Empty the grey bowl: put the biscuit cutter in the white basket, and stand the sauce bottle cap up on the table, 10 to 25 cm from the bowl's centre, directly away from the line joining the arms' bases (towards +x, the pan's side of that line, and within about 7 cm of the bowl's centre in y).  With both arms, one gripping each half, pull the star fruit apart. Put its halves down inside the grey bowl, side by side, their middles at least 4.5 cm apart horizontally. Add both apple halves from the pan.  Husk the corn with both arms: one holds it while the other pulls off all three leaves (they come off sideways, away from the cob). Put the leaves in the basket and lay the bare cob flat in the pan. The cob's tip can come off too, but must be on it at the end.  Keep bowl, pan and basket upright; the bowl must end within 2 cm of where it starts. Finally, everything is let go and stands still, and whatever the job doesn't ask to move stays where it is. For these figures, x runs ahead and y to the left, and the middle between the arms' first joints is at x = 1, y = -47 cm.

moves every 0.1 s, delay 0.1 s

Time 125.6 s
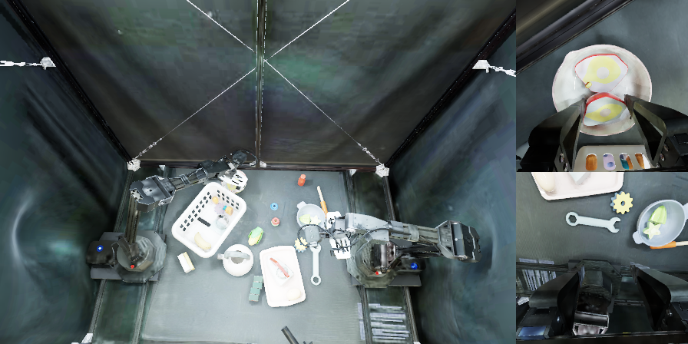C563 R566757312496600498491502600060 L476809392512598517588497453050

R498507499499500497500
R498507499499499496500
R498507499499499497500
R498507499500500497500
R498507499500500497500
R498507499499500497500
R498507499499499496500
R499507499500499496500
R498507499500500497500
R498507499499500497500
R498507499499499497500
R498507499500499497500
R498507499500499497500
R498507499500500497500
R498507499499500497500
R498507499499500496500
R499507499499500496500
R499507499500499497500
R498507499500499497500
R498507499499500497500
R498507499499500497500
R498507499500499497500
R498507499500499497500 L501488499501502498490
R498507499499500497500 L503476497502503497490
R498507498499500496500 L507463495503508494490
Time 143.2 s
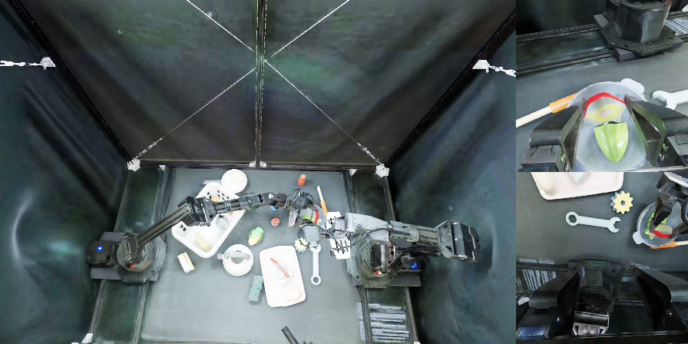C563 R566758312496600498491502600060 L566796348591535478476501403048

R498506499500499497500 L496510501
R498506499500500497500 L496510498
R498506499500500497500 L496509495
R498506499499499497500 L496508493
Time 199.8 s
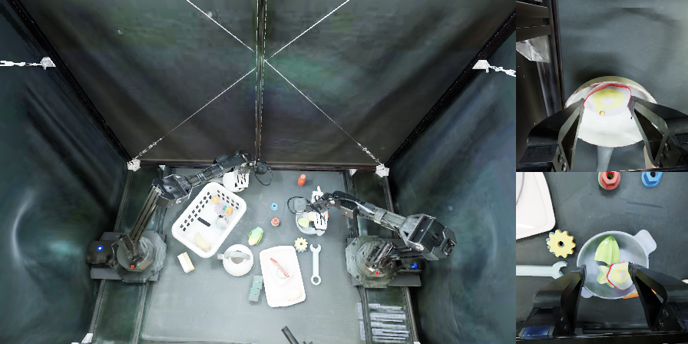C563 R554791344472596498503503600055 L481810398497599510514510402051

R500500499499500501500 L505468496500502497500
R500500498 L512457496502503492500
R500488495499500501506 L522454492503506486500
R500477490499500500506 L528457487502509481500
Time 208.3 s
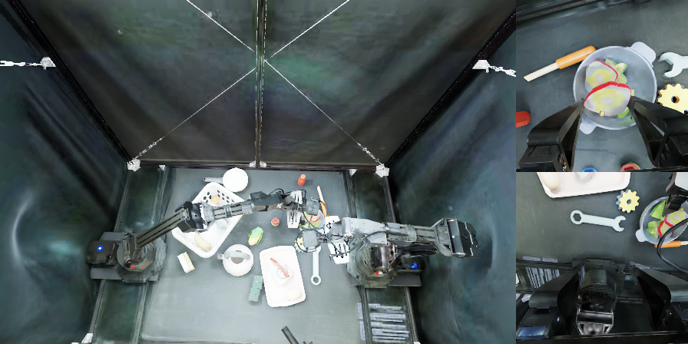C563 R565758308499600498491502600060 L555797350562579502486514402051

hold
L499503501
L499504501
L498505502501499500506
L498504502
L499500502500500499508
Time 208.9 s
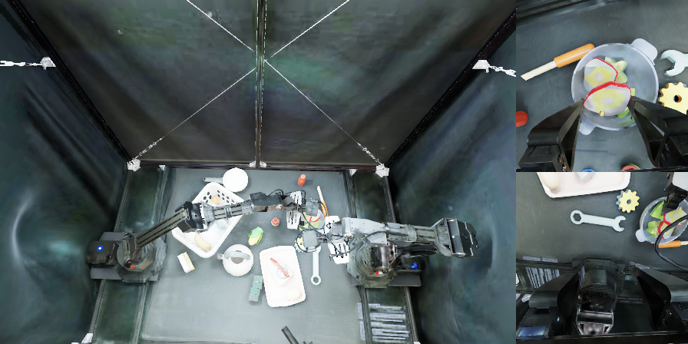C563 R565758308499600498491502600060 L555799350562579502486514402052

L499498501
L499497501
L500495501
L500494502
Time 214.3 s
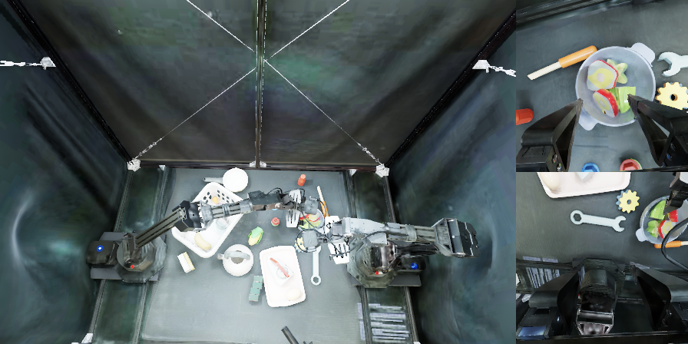C563 R565758308499600498491502600060 L553794351563578502487514402059

R501500499 L479475488495490505484
R501499499 L475485482494486507484
R501500499 L473492480493484508490
R502499498499501501500 L472497479494483509500
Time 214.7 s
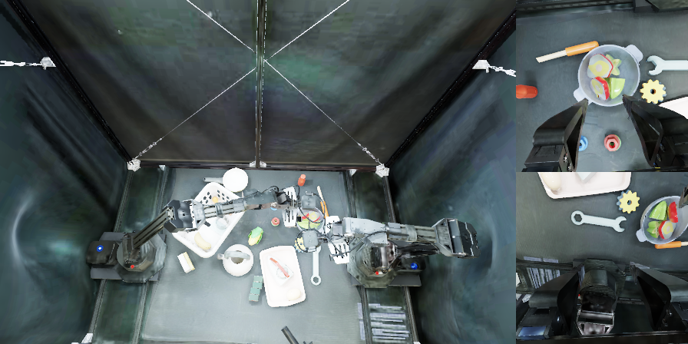C563 R565758308498600497491503600060 L546784348558581506502506400044

R501499498 L470497482495482508500
R501499498 L469498483495482507500
R496505503500493501500 L467497485496482506500
R491509508500485501500 L466498486497482506500
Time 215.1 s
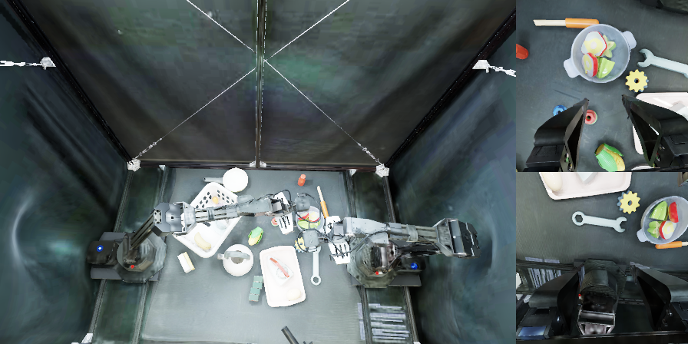C563 R565757308497600497490503599060 L536780341550586512526499403043

R488514512500480500500 L466498488498481506500
R488517514501480499500 L465498488499481505500
R489518515501480499500 L464499490499481504500
R490519515501480499500 L464499491500481504500
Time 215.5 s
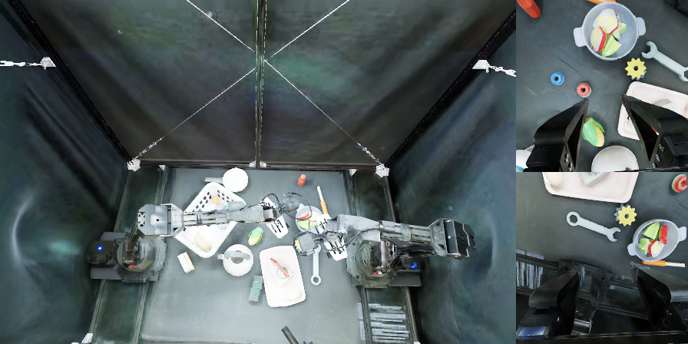C563 R560761311497600497466502594060 L525777337543588520550495413043

R490519516500480500500 L464499494501480503500
R491519516500479499500 L464499494501481503500
R492519516500480499500 L464506494501481502500
R493520516500480499500 L465511494501481502500
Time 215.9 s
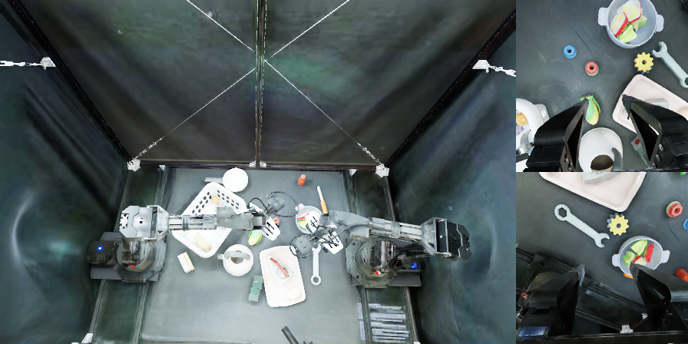C563 R556767317497600497442501582060 L513773335537588529571493430043

R493520516500480500500 L469525492501482502500
R494520516500480499500 L473536491500483503500
R495520516500480499500 L479542491500487504500
R496521516500480499500 L483542492500490505500
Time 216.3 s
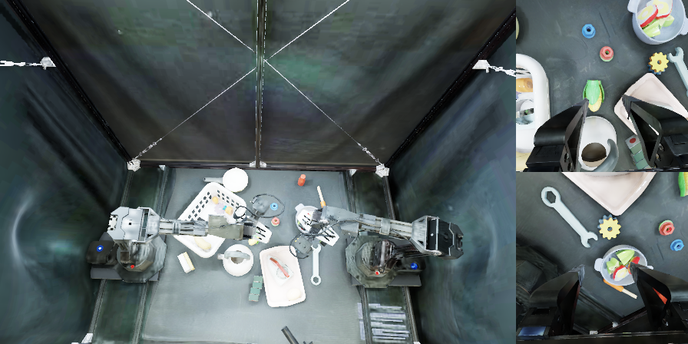C563 R553773323497600497423500564060 L504778332531588535586490449043

R495524517500480500500 L487538494500493505500
R496526518500480499500 L489537495500495505500
R495529517500480499500 L491530498501498506500
R496529516500483499500 L493524500501500506500
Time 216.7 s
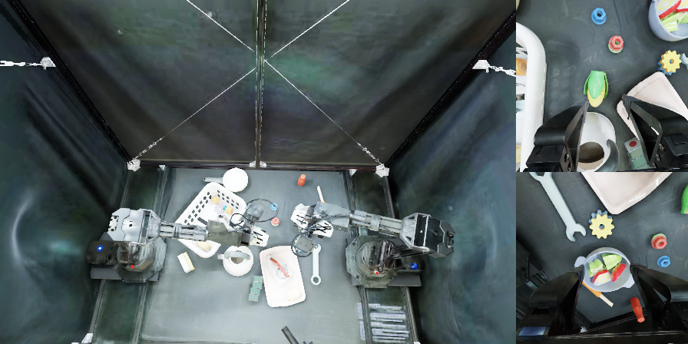C563 R550780329498600497409499541060 L501785329528589537590489458043

R498523511500488499500 L495520501502501506500
R500520509500491499500 L495519501502501506500
R501518507500492499500 L495519501501501506500
R502516506500493499500 L495519501501500506500
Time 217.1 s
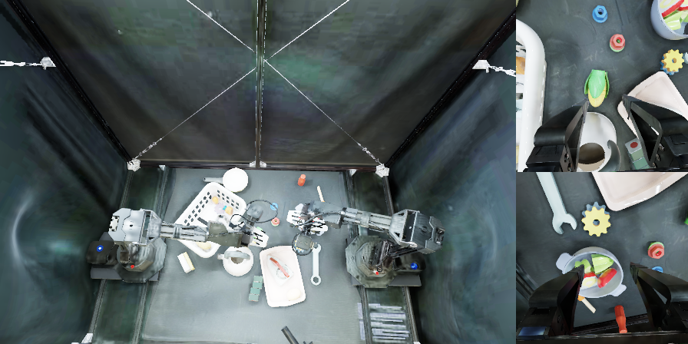C563 R547788334498600498403499526060 L500786329528589537590489458043

R503514505500494499500 L495518501501500505500
R503511503499496499500 L495518501501501505500
R503510503499497499500 L495518501501501506500
R504509502499497499500 L495518501501501506500
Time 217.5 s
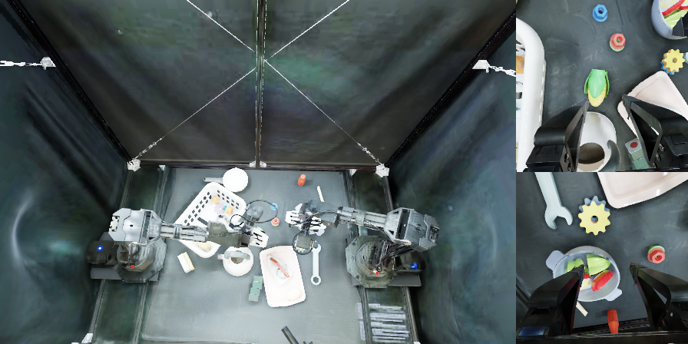C563 R547792336498600498402498519060 L500786329528589537590489459043

R504509502499496499500 L495517501502501506500
R504510502499496499500 L495517502502501505500
R504508501 L496517502502501505500
R504505500 L496517501501501505500
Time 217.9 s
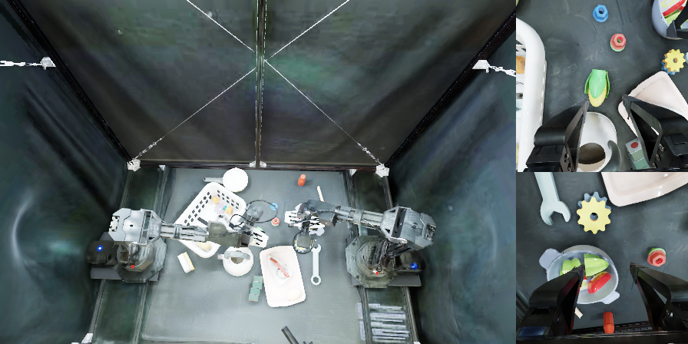C563 R546794337498600498401498515060 L500786329528589537590489459043

R505503499 L495517501501500505500
R505502498 L495517501501500505500
R505502499 L495517501501501506500
R505502498 L495517501501501506500
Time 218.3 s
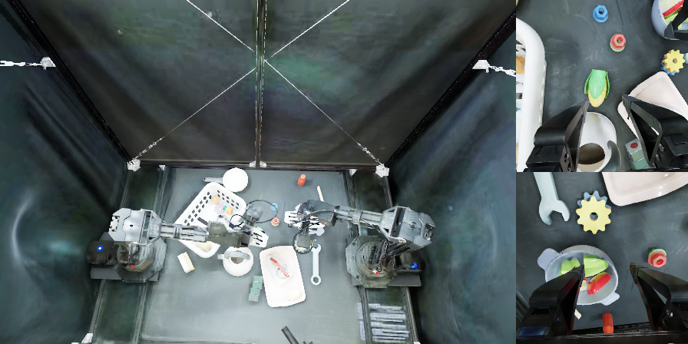C563 R546795337498600498401499514060 L500786329528589537590489459043

R505502498 L495517501501501505500
R505502498 L496517501501501505500
R505502498 L495517501501501506500
R505501498 L495517501501501506500
R505502498 L495517501502501506500
R504500499 L496516502502501505500
R503500499 L497516501501501505500
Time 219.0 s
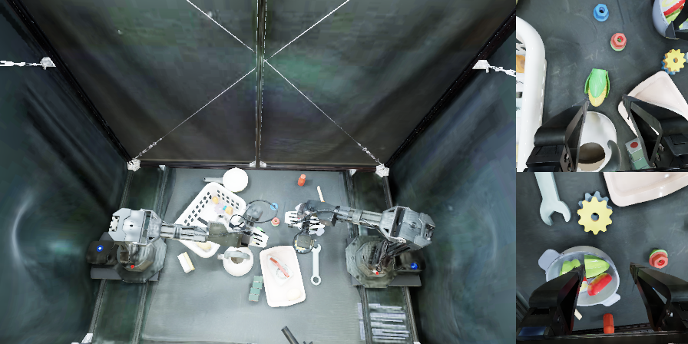C563 R547795337499600498401499514060 L500786329527589537591489459043

R503500499 L496517501501501505500
R503500500 L496517501501501505500
R503500500 L496517501501501505500
R503500499 L496517501501501505500
R503500499 L495517501501501506500
R503500499 L495517501501501506500
R503500499 L496517502502501506500
R503501499 L496516502502501505500
R502500499 L496516502502501505500
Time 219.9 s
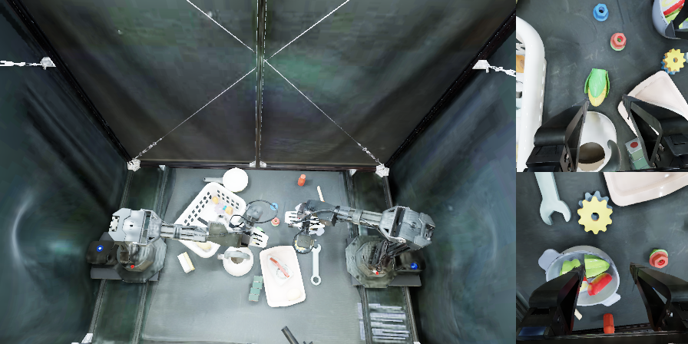C563 R547795337499600498401499514060 L500786329527589537590489459043

R503500499 L496516501501501505500
R503500499 L496516501501501505500
R503500499 L496516501501501505500
R503500499 L496516501501501505500
R506505500500499499500 L496516501501501505500
R509509502501499499500 L496517501501501505500
R508511503502499499500 L496516501501501505500
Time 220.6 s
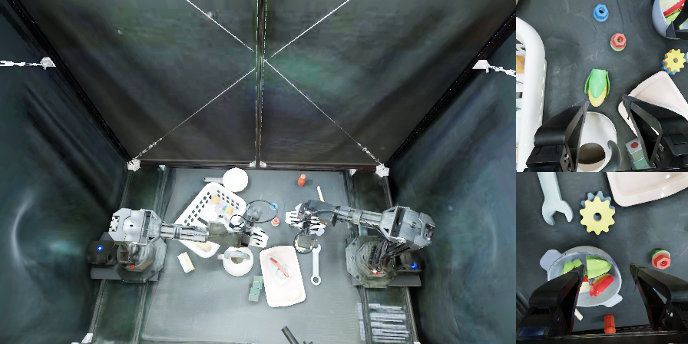C563 R548796337499600497401500513060 L500786329527589537590489459043

R507513502 L496516501501501505500
R503513501 L496517501501501505500
R502513500 L496516501502501505500
R502509500 L495517501501501506500
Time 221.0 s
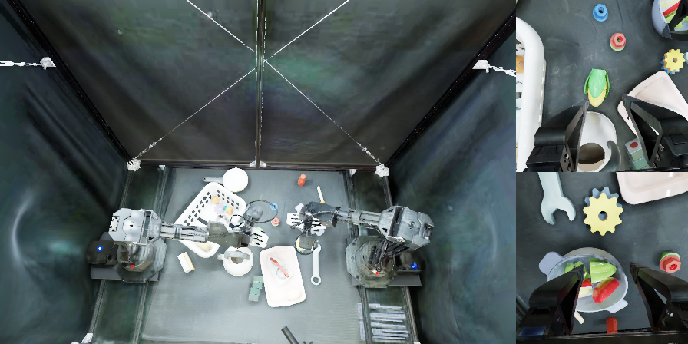C563 R549800337500600499401500513060 L500786329528589537590489459043

R502508500 L495516502501501505500
R502509499 L496516502501501505500
R501509499 L496516502502501505500
R501509499 L495516501502501506500
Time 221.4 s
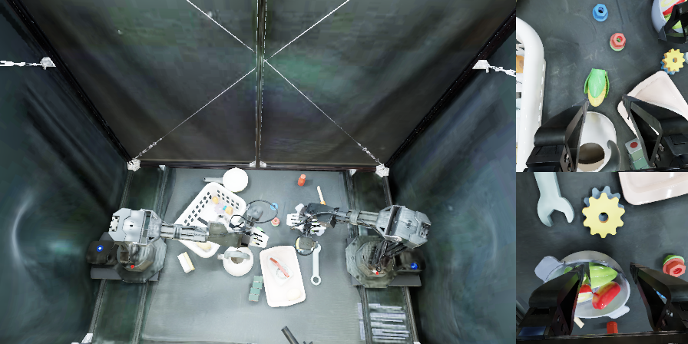C563 R549803337500600499401500513060 L500786329528589537590489459043

R501509499 L495516501501501506500
R501509499 L496516501501501505500
R501506499 L497516501501501505500
R501503499 L497516501501501505500
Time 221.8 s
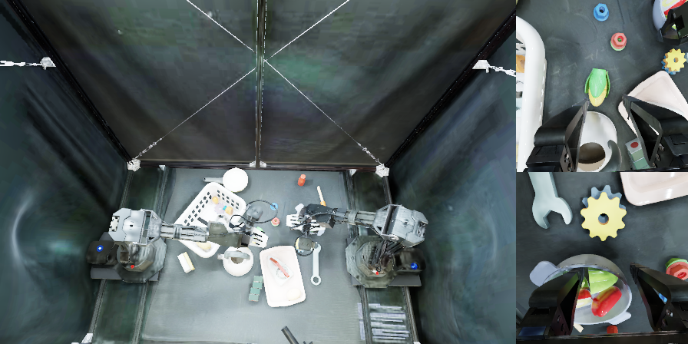C563 R549805338500600499401500513060 L500786329527589537591489459043

R502502499 L496516501502501505500
R501501499 L496516501502501505500
L496516502501501505500
R501501499 L496516501501501505500
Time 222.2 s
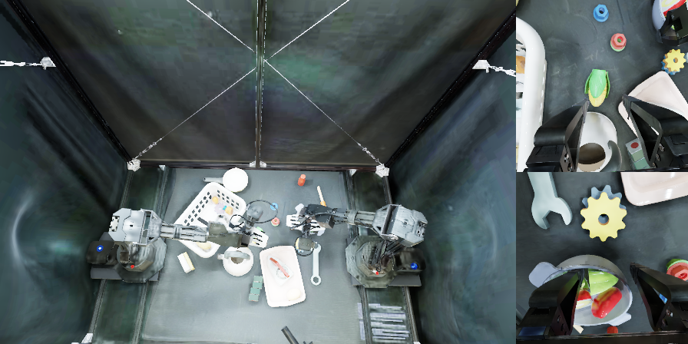C563 R549806337500600499401500513060 L500786329527589537590489459043

R501501499 L496516501501501505500
L496516501501501505500
L496517502501501505500
L496516502501501505500
L495516501501501505500
L496516501501501505500
L495516501501501506500
L495516501501501506500
L496516502502501505500
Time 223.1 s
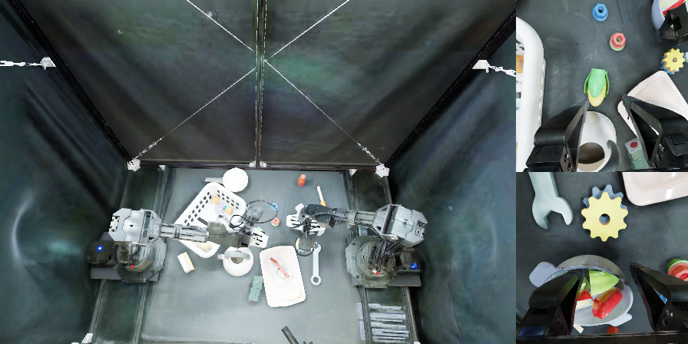C563 R550806337500600499401500513060 L500786329528589537590489459043

L496516502502501505500
L496516501502501505500
L496516502501501505500
L496516501501501505500
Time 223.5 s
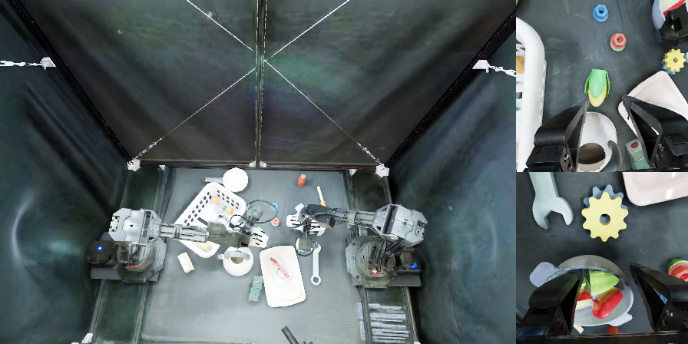C563 R550806337500600499401500513060 L500786329528589537590489459043

L496516501501500505500
L496516501501501505500
L496516502501501505500
L496516502501501505500
L495516501501501505500
L495517501501501506500
R500500501 L496516501501501505500
R500500503 L496516502502501505500
R500500503500499500495 L496516502502501505500
R500500503500499499495 L496516501501501505500
R499500503500500500494 L495517502501501506500
R498499503500500500494 L495516502501500505500
R497498503500500501494 L496516501501501505500
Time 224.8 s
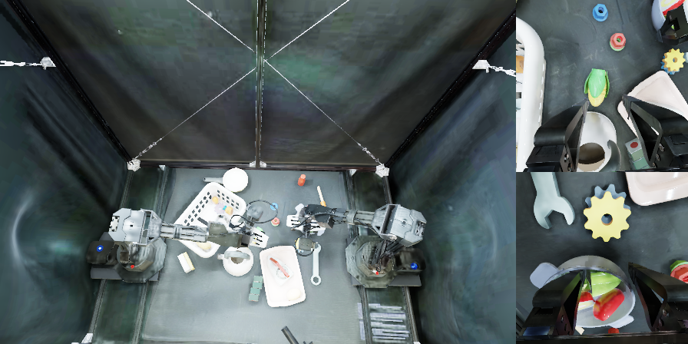C563 R550807338501600499401501513054 L500786329528589537590489459043

R496498504500500501494 L496516501501501505500
R495497504501499501494 L496516501501501505500
R495497504501499501494 L496516501501501505500
R496498503501499501494 L496516502502501505500
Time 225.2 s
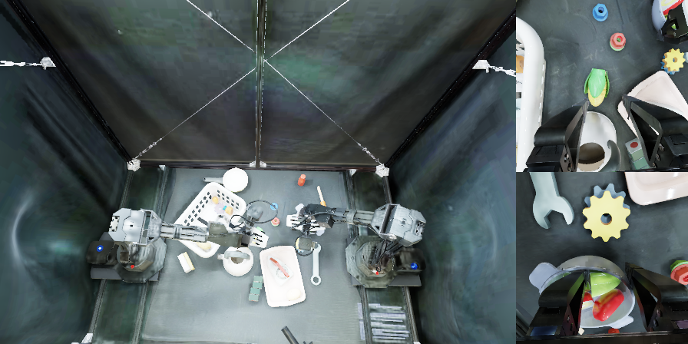C563 R550807338501600498401501513046 L500786329528589537590489459043

R496497503501499501494 L496516502502501505500
R496497503501499501494 L496516501501501505500
R496498502 L495516502501501505500
R496498503 L495516502501500505500
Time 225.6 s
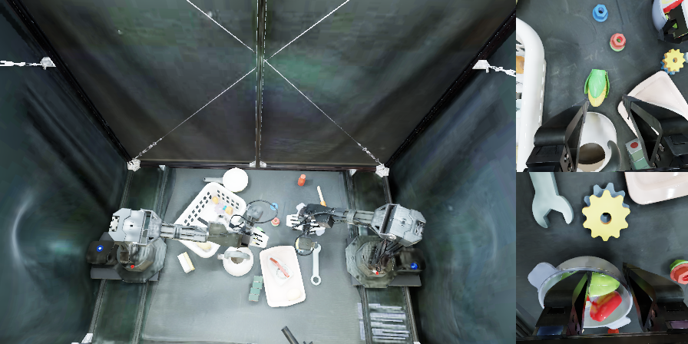C563 R550807338501600498401501513039 L500786329528589537590489458043

R496498502 L495517501501501506500
R496497503 L495516501501501506500
R496497503 L496516501501501505500
R496497502 L496516501501501505500
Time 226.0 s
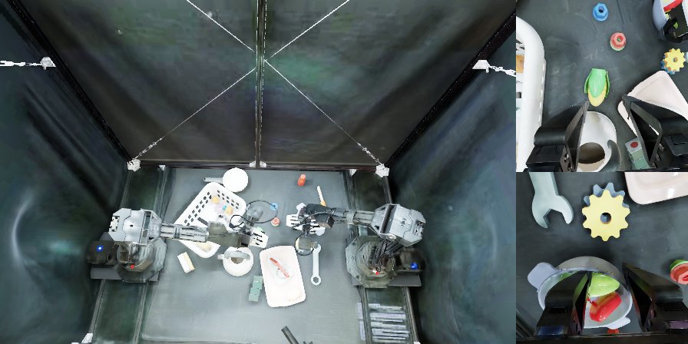C563 R550807338501600498401501513038 L500786329527589537590489459043

R496498502 L496516502502501505500
R496497502 L496516502502501505500
R496497503 L496516501502501505500
R496497503 L496517502501501505500
R496498502 L496516501501501505500
